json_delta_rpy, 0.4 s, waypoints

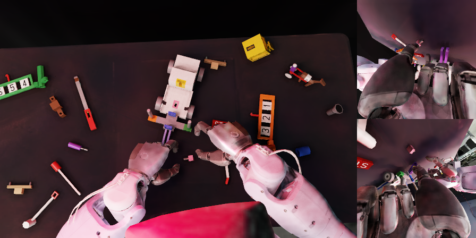R 346 -49 79, 9 49 -87, -99 9 -5, 37, tips -54 -66 200, -50 -112 201, -28 -75 101, -8 -76 93, 11 -84 84. L 313 25 48, 1 -47 -88, 100 0 2, 32, tips -49 74 196, -47 115 195, -28 79 97, -7 80 91, 12 87 82. Camera 240 24 946, 20 -2 -98, -11 -99 0

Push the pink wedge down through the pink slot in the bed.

{"right": {"position": {"x": -34.8, "y": 16.4, "z": -29.5}, "rotation": {"roll": -4.7, "pitch": 2.6, "yaw": 4.9}, "grip": 0.38, "thumb": {"thumb_x": -0.4, "thumb_y": 0.8, "thumb_z": 0.2}}, "left": {"rotation": {"roll": -0.1, "pitch": 0.0, "yaw": 0.1}, "grip": 0.36, "thumb": {"thumb_x": 0.0, "thumb_y": 0.1, "thumb_z": 0.0}, "middle": {"middle_x": -0.1, "middle_y": 0.1, "middle_z": -0.1}, "ring": {"ring_x": 0.0, "ring_y": 0.0, "ring_z": 0.1}}}
